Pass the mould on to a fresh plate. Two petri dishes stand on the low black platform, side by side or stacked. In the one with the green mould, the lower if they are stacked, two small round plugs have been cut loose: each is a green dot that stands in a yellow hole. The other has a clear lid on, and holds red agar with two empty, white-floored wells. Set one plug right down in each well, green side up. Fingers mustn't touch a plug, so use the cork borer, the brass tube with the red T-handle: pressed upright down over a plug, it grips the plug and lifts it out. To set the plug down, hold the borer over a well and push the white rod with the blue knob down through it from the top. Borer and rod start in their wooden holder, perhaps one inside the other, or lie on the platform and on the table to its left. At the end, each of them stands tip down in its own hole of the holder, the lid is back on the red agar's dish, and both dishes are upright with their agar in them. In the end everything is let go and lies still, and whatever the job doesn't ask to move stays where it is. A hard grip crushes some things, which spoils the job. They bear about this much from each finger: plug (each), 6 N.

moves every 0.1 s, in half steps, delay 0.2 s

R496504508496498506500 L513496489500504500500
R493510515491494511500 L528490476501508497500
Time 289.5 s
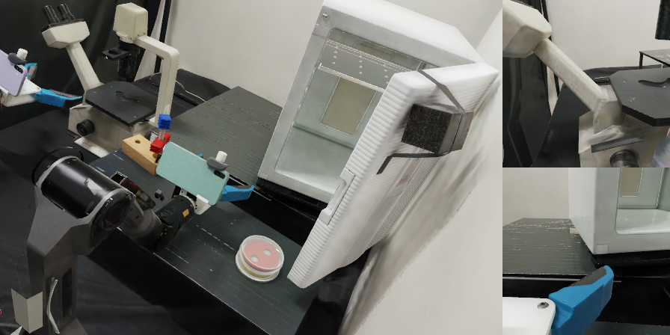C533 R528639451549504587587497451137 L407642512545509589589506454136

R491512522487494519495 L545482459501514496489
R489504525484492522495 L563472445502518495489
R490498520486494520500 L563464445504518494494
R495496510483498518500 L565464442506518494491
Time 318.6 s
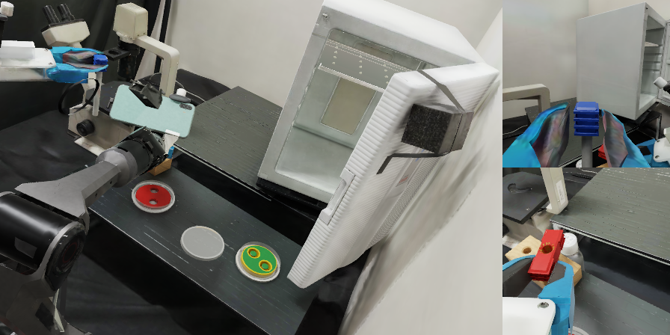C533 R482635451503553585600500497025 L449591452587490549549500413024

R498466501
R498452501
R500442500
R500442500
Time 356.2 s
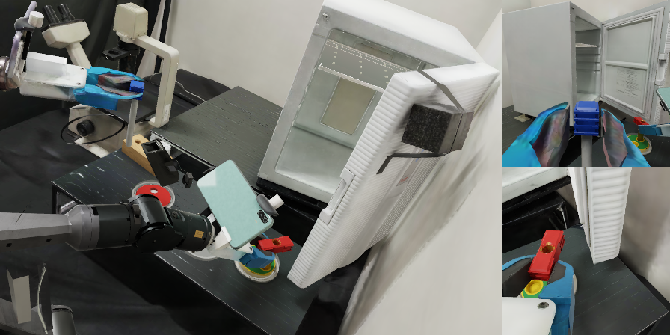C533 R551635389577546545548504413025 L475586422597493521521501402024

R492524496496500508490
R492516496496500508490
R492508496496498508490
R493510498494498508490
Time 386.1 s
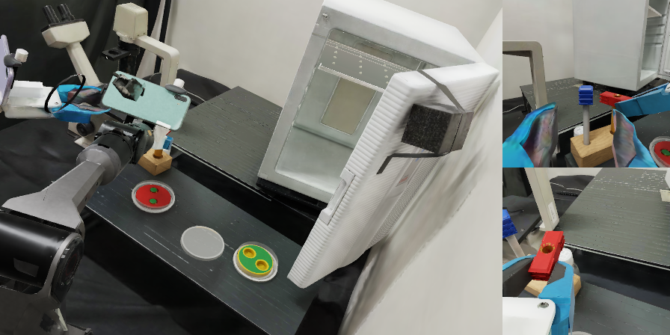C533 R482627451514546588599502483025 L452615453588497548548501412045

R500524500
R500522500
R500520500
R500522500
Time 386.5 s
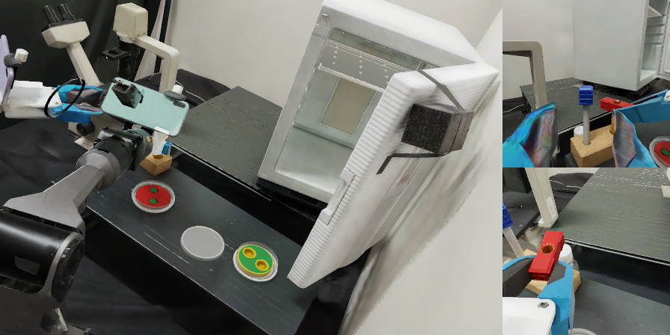C533 R482631451514546588599502483025 L452615453588497548548501412045

R500524500
R500522500
R499516498
R499510498
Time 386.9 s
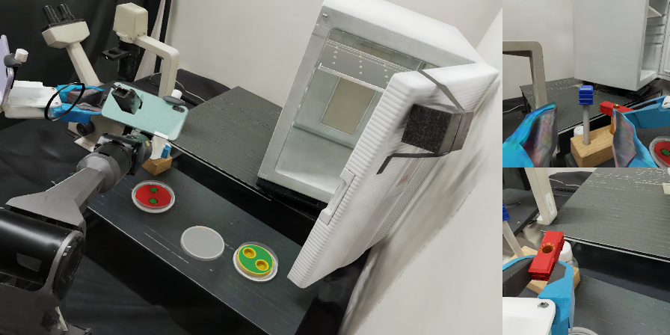C533 R482633451514546588599502483025 L452615453588497548548501412045

R499506498
R499504498
R499506498
R499506498
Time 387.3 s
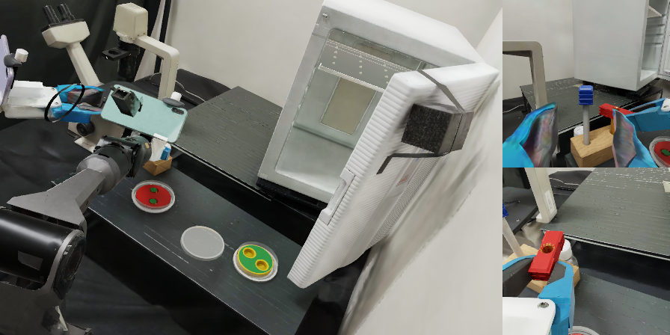C533 R482634451514546588599502483025 L452615453588497548548501412045

R499504498
R501504497
hold
hold
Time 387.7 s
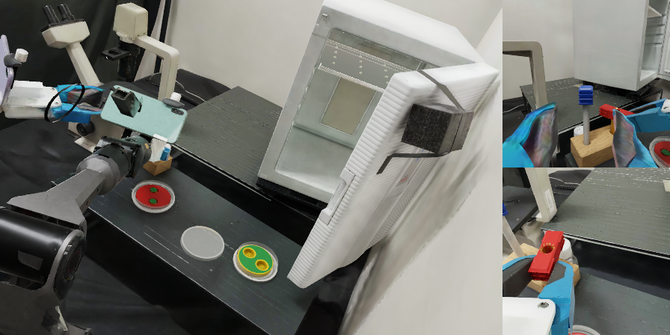C533 R482635451514546587599502483025 L452615453588497548548501412045

hold
hold
hold
R500498500500500500521
R500498500500500500521
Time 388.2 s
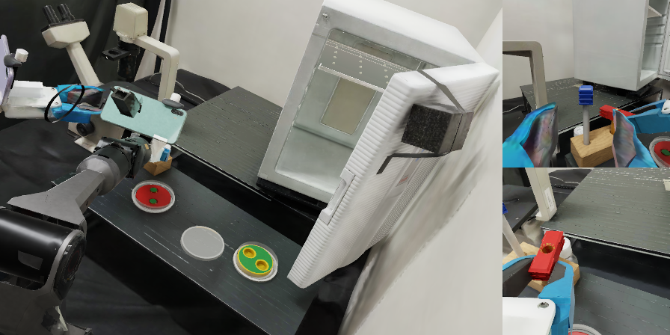C533 R482635451514547587599501483025 L452615453588497548548501412045

R500498500500500500517
hold
hold
hold
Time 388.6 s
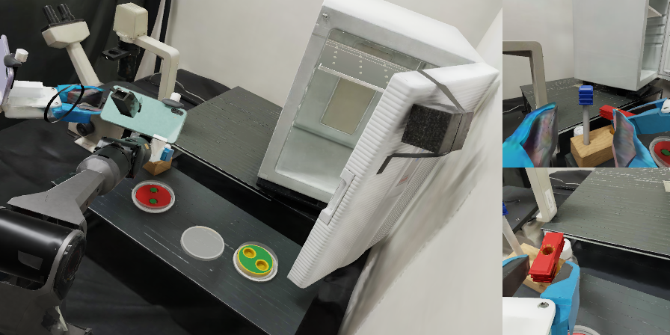C533 R482635451514546588599501484044 L452615453588497548548501412045

hold
R498496488
R497492478
R496484457
R495480441
R513494428492508503510
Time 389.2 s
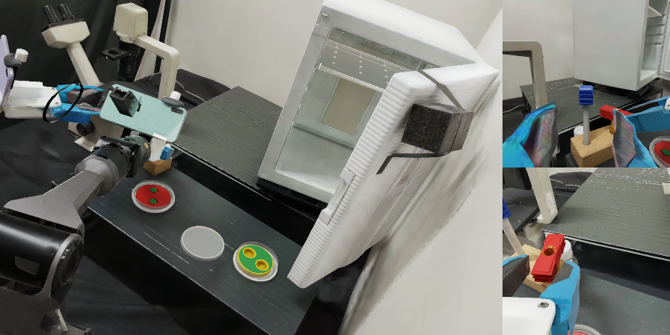C533 R482633450514545588599501483044 L452615453588497548548501412045

R532512421487514505510
R531522441487512505505
R542530443485514505513
R551534440483516506513
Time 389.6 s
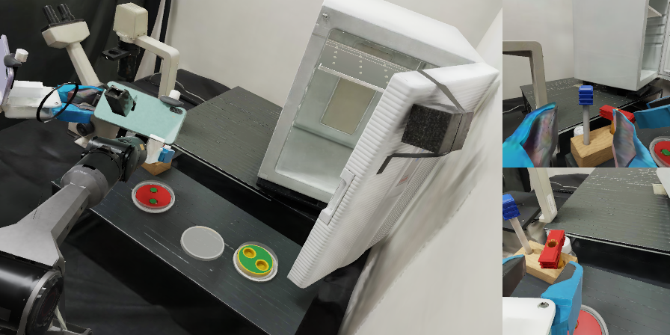C533 R483628440516546587598502480053 L452615453588497548548501412045

R553534438483518506506
R554536435481518506513
R558534434481520506513
R555532437482518504506
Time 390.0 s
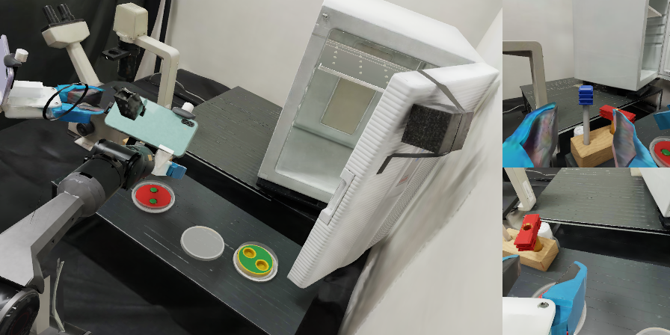C533 R492631431523552582596503471069 L452615453588497548548501412045

R553528438485518505513
R554524435485518505513
R551522438485518505507
R551522438485518505514
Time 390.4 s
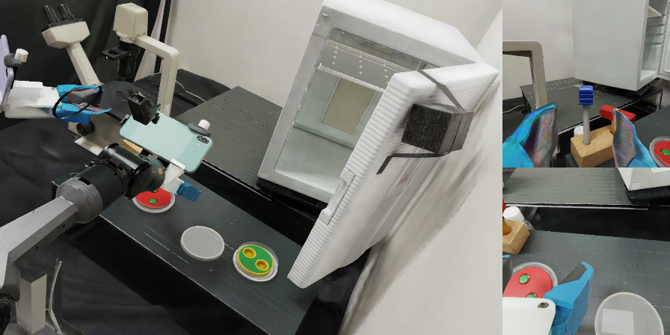C533 R501635421530560574592503460086 L452615453588497548548501412045

R551522438485518505513
R548522441486516507506
R530518458489510506500
R523518467491508505513
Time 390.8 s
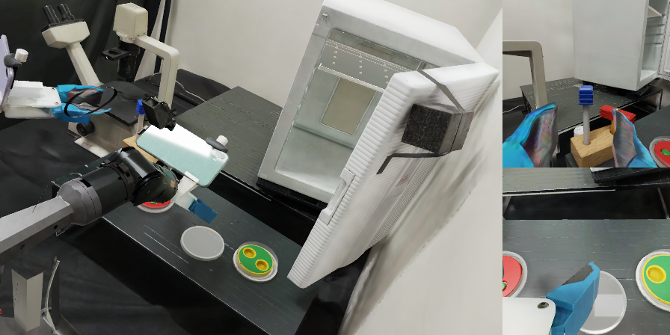C533 R511637412537566566587502450102 L452615453588497548548501412045

R521520469491508505513
R521518469491508505506
R518518473491506505500
R514520478491506505500
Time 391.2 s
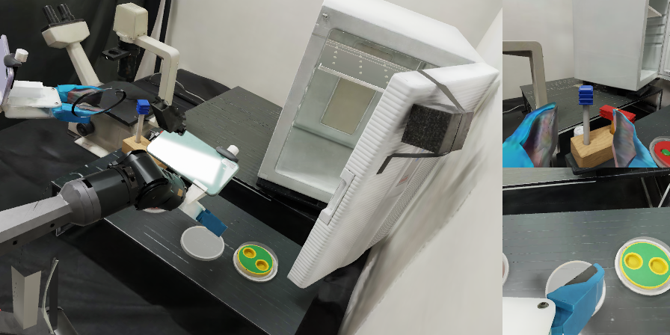C533 R516638406540568562584501446114 L452615453588497548548501412045

R511520482492504507500
R511520482492504507500
R513518481491504505500
R509518482493504504500
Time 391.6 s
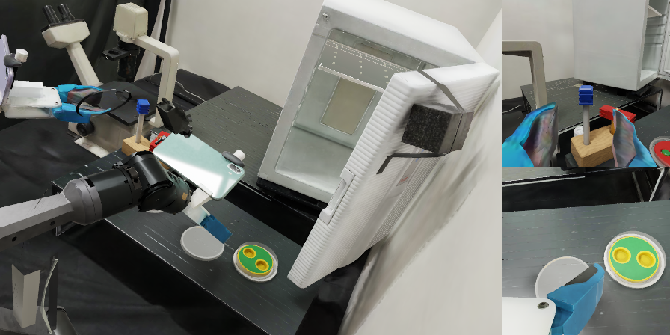C533 R519639403541570559582500443114 L452615453588497548548501412045

R506518485494504506500
R502518489493502504500
R499516492495502504500
R498516494495500504500
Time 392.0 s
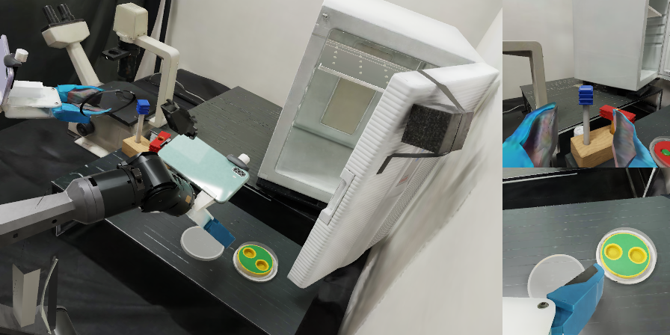C533 R520639401542571557581500441114 L452615453588497548548501412045

R500516494495500504500
R500516494495500504500
R498512494
R498510494
R499506496
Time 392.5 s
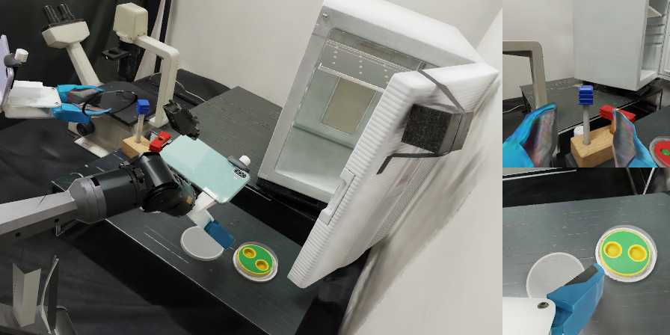C533 R520640401541572556581500441114 L452615453588497548548501412045

R501504497
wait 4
R500510500
R502518499
R503534503
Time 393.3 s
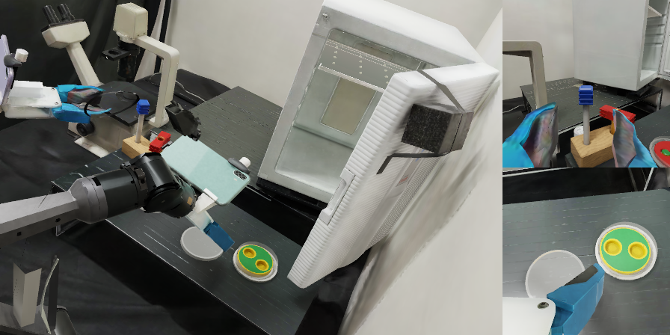C533 R520641401540573556581500441114 L452615453588497548548501412045

R506540506
R508536510
R506530513
R506514513
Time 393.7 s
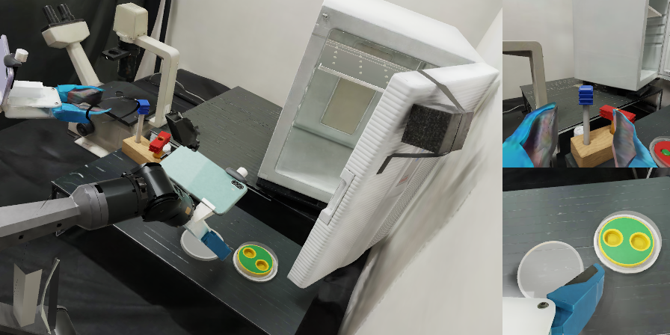C533 R520648400540574554581499441114 L452615453588497548548501412045

R504500511
R501496510504500499495
R501496508503500501495
R501496508503500501492
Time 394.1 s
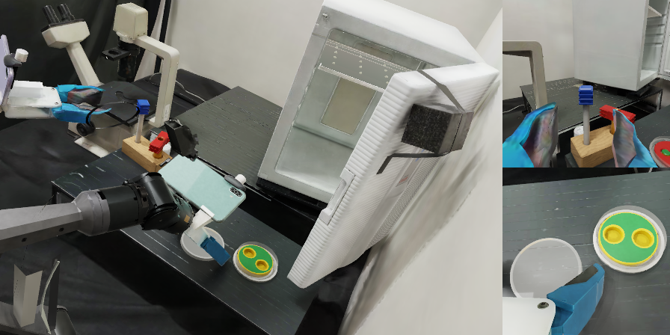C533 R521651400540574554581499441113 L452615453588497548548501412045

R500498506502500499492
R500496506502500499492
R501498504502500499492
R503500501500500500492
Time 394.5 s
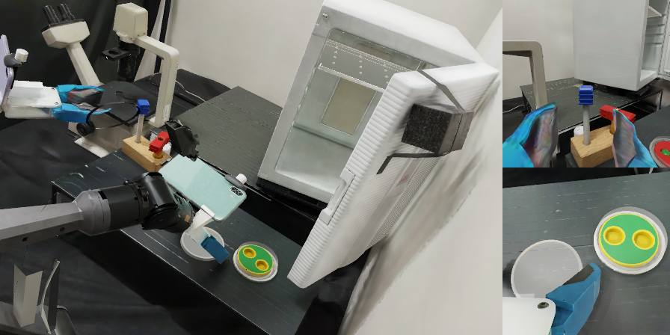C533 R521650401540573555581500441103 L452615453588497548548501412045

R502500499500500500492
R500500500500500500492
R500502500500500500492
R500502500500500500492
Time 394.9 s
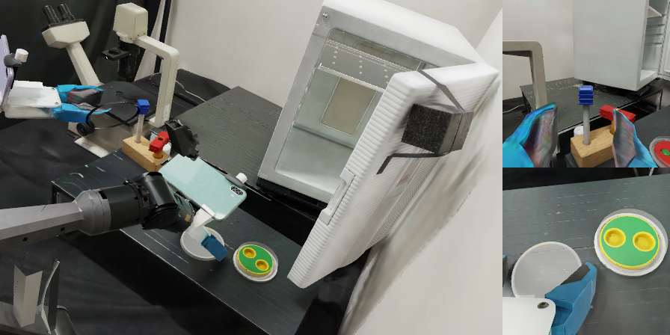C533 R521650401540573555581500441093 L452615453588497548548501412045

R499502498500500500495
R499502498500500500495
R500488500500500500506
R498476501
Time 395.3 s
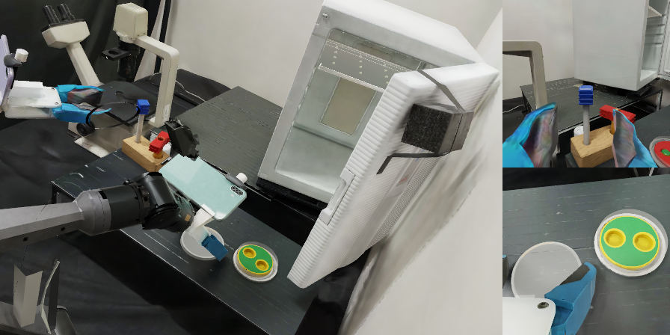C533 R521650401540573555581500441091 L452615453588497548548501412045

R498452501
R497430499
R486430509498496501500
R470442519497490503500
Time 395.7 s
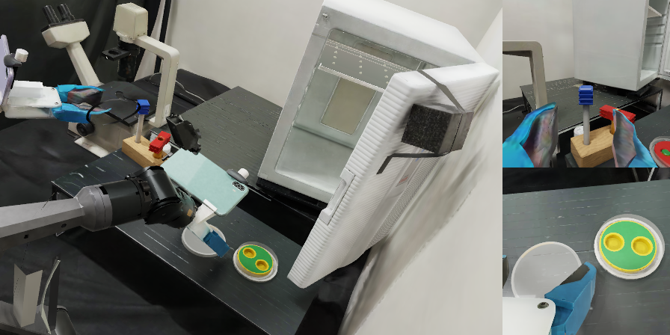C533 R521646401540573555581500442091 L452615453588497548548501412045

R450466534493482504500
R437484545491478505500
R440492542491480505500
R440494542491480505500
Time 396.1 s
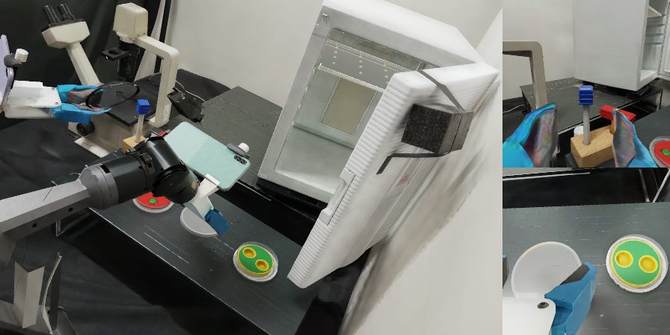C533 R517638406535574557585499448091 L452615453588497548548501412045

R440494546491478505500
R443494543493480504500
R440494546493478504500
R438494547493478504500
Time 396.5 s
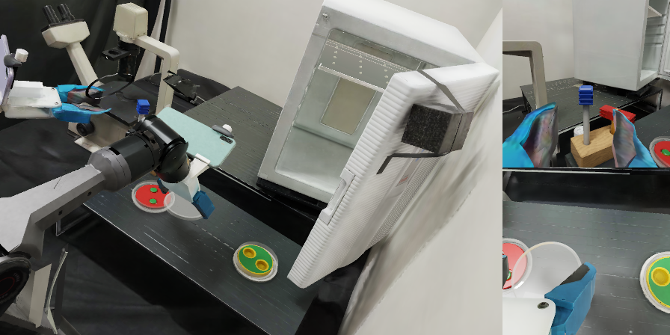C533 R506638414525578557592499461091 L452615453588497548548501412045

R441492543492478503500
R449494536492482503500
R457496529494486502500
R466498524495488504500
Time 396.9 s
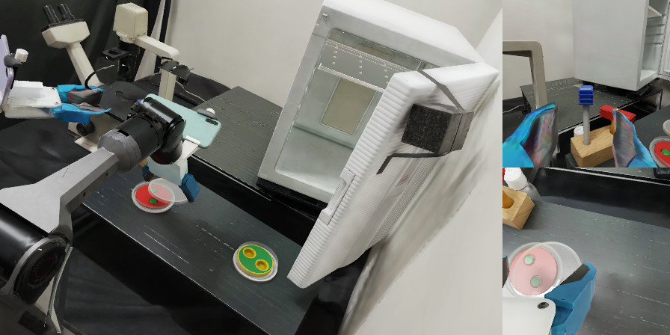C533 R496638423516581556597499474091 L452615453588497548548501412045

R472498518497492503500
R477496514499492503500
R484494508
R489496504
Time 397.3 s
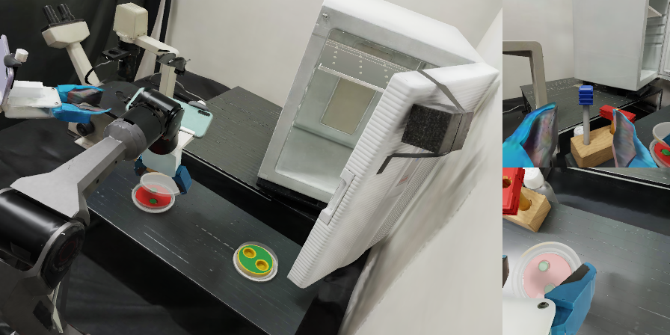C533 R491639427511583554598500481091 L452615453588497548548501412045

R491500503
R491506503
R492510503500498500500
R493512504
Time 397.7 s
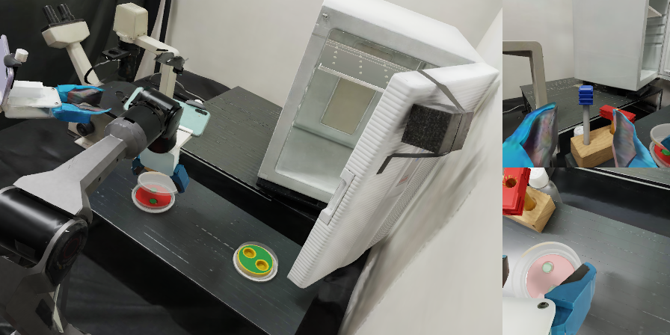C533 R490640428510583554599500483091 L452615453588497548548501412045

R495504504
R497500503
R499496503
R501494502
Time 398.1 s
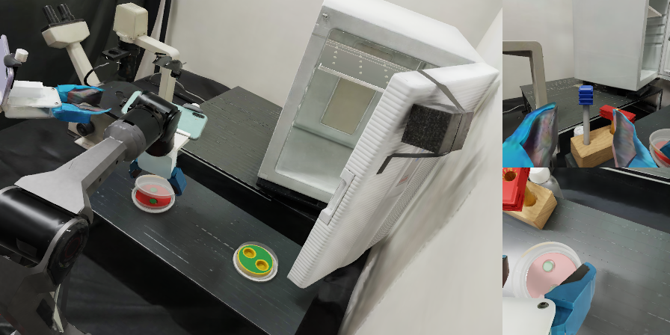C533 R489642428509584554599500484091 L452615453588497548548501412045

R501494502
R501494502
R501494502
R501496502
R500496500
R500496500
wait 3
R500498500501500502509
R500500500
R498504501
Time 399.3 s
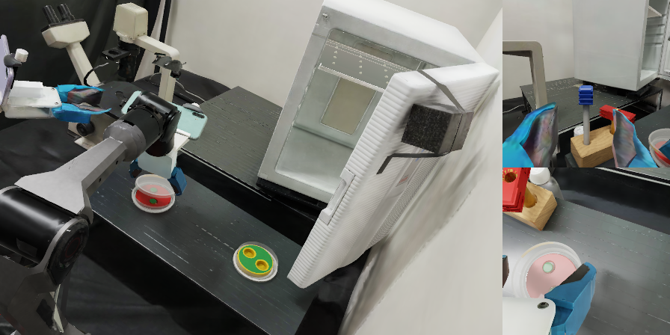C533 R489642428509584554599500484092 L452615453588497548548501412045

R498508501
R500512500
R499516498
R499512496
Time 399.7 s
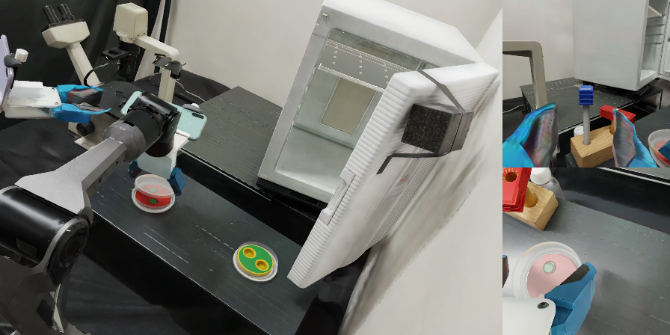C533 R489643428509584554599500484092 L452615453588497548548501412045

R499508492
R499504490
R498502488
R499500485
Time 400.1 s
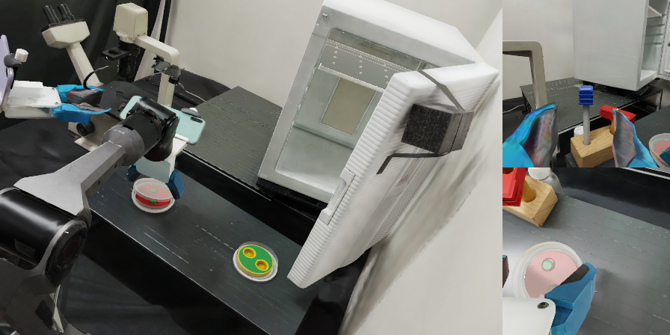C533 R488645427508584554599500484092 L452615453588497548548501412045

R499500485
R499502484
R499502484
R500504487
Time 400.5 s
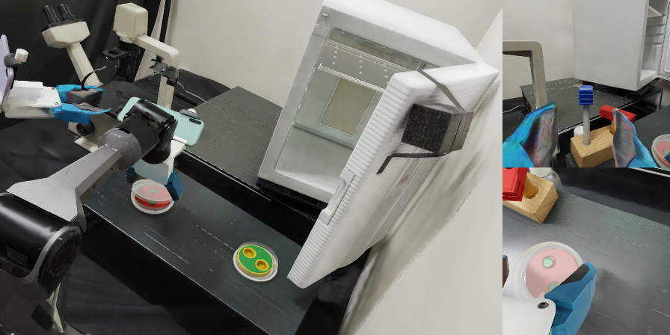C533 R488644426509583555599500484092 L452615453588497548548501412045

R499504492
R499504492498500501519
R500504494498500501519
R498504494498502501510
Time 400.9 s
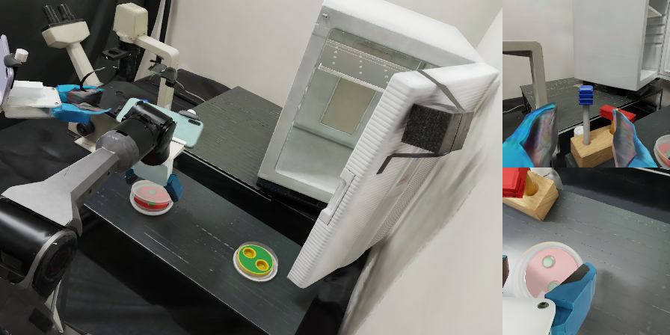C533 R488644425509583555599500484096 L452615453588497548548501412045

R498504494
R499504496
R501504497
R501492497
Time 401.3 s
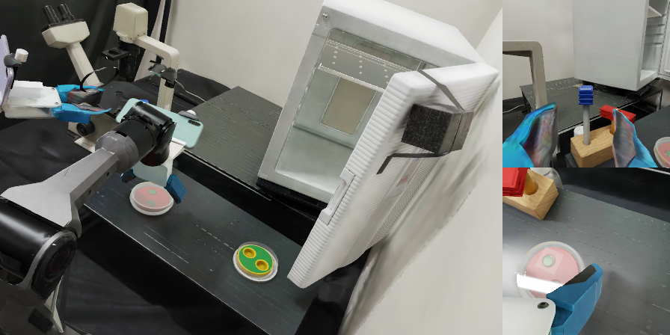C533 R488644424509583555599500484110 L452615453588497548548501412045

R499480498
R499460498502500499500
R501442497506500498500
R500432487520500497500
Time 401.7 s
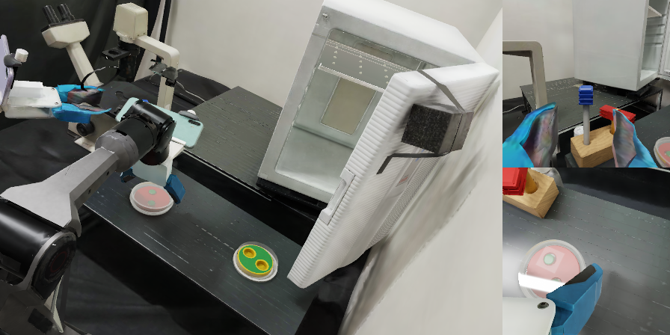C533 R488643424509584554599501484110 L452615453588497548548501412045

R497426478532502495500
R499448484526502495500
R497472499516500497500
R501490508508500499500
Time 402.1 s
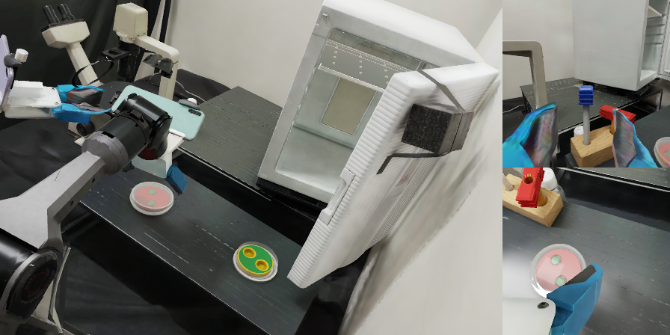C533 R487633420511577562599501483110 L452615453588497548548501412045

R503494508
R503494508
R503492508
R503492508
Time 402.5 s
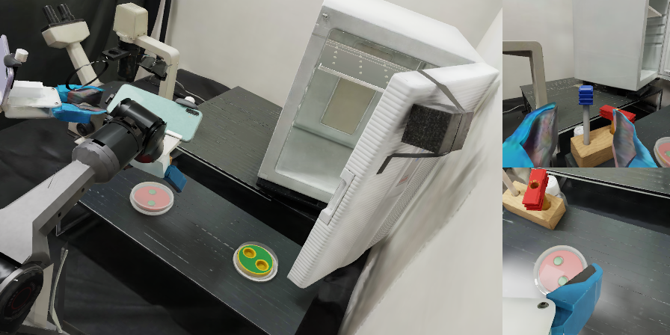C533 R487632420511575565598501483110 L452615453588497548548501412045

R501496504
hold
hold
hold
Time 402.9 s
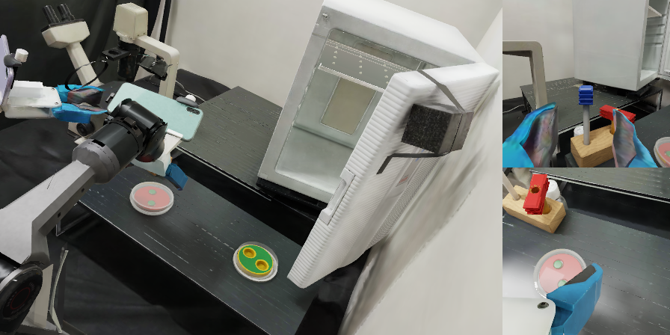C533 R487631421511574566598501483110 L452615453588497548548501412045

hold
hold
hold
hold
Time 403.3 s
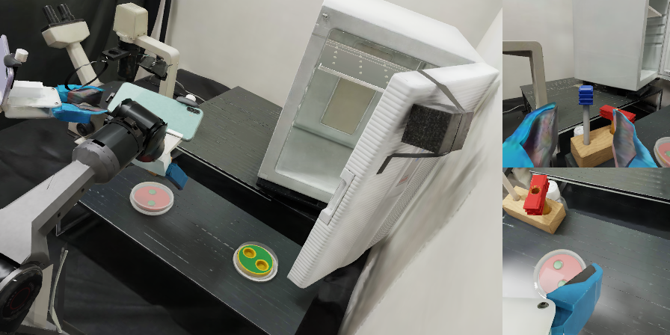C533 R487631421511574566598501483110 L452615453588497548548501412045

hold
hold
hold
hold
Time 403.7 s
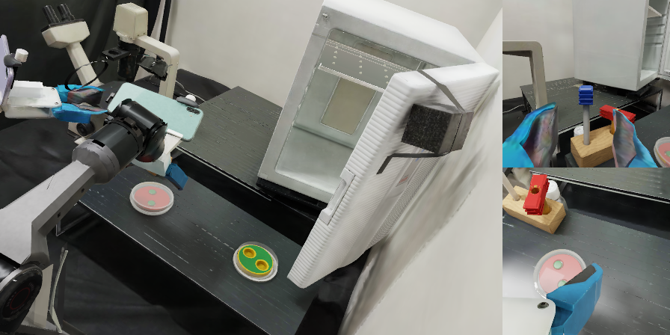C533 R487631421511574566598501483110 L452615453588497548548501412045

hold
hold
hold
hold
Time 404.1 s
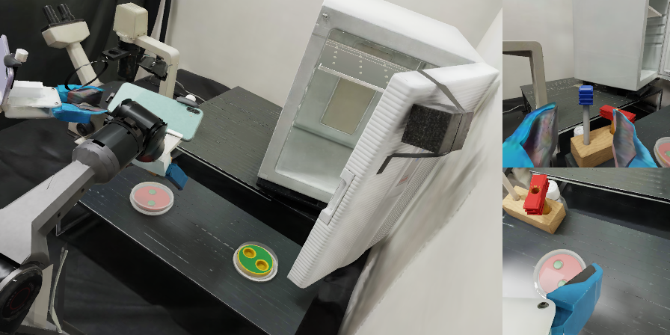C533 R487631421511574566598501483110 L452615453588497548548501412045

done
